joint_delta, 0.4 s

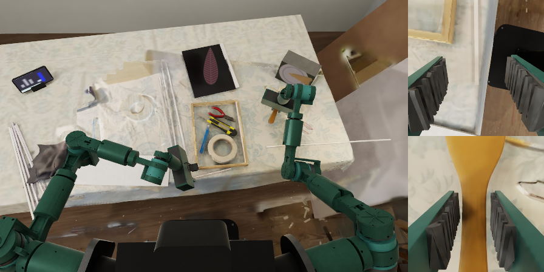R joints -52 91 113 -79 -20 96 16, 611 -358 58, 29 -13 -95, -43 -90 -1, 25. L joints 14 84 2 -99 -67 75 -33, 308 29 61, 6 -26 -96, -97 -24 0, 47. Camera 2 -15 1155, 40 -1 -92, -1 -100 1

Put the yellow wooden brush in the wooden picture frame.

R537478395578665478268483 L500500500500500500500499
